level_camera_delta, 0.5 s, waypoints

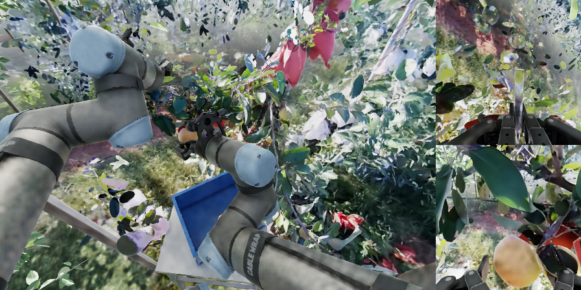R -110 421 427, -57 42 70, 77 -1 63, 76. L -178 298 545, 5 62 78, 64 -62 45, 10. Camera 1755, -3 73 68, 100 4 0

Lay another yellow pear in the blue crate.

R492504510499500500461 L500500500501500499490
